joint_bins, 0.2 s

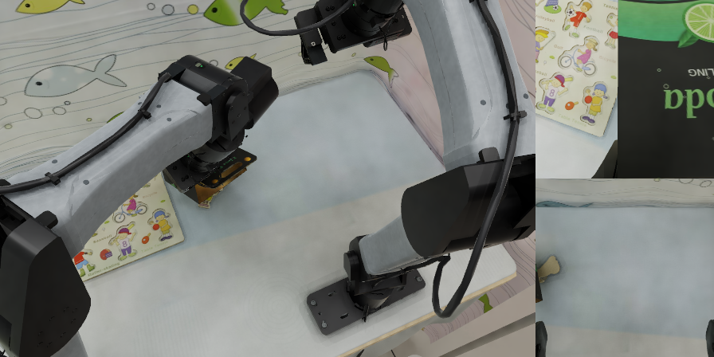R joints -13 77 98 -84 -6 -11, 273 -278 312, 47 -1 -88, -1 -100 1, 98. L joints -57 106 95 -77 -30 -75, 260 -18 172, 44 25 -86, 34 -94 -10, 2. Camera -120 11 709, 48 -22 -85, -41 -91 0

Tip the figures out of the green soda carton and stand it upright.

128 128 128 128 128 128 255 128 127 127 129 129 129 0
